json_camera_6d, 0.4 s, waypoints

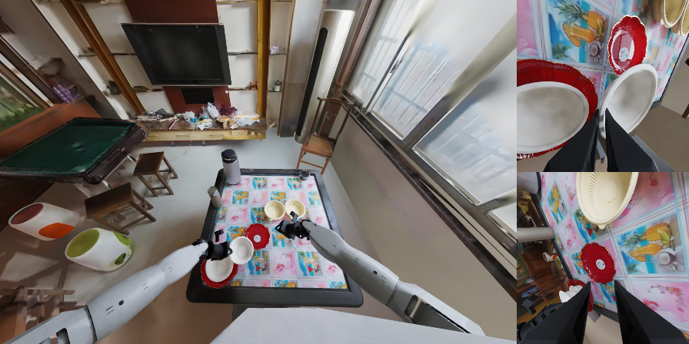R 121 339 848, -52 34 79, 74 64 21, 36. L -152 435 783, 49 47 73, 85 -43 -30, 9. Base. Camera 1010, 0 -66 -75
{"right": {"position": [0.121, 0.339, 0.848], "rotation": [0.434, -0.690, 0.580, 0.737, 0.642, 0.212], "gripper": 0.036}, "left": {"position": [-0.152, 0.435, 0.783], "rotation": [-0.181, -0.770, 0.612, 0.851, -0.434, -0.295], "gripper": 0.009}, "base": [0.000, 0.000, 0.000]}

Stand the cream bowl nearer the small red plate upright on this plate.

{"right": {"position": [0.140, 0.339, 0.882], "rotation": [0.516, -0.647, 0.562, 0.698, 0.698, 0.163], "gripper": 0.042}, "left": {"position": [-0.189, 0.451, 0.777], "rotation": [-0.176, -0.762, 0.623, 0.843, -0.443, -0.304], "gripper": 0.000}, "base": [0.000, 0.000, 0.001]}
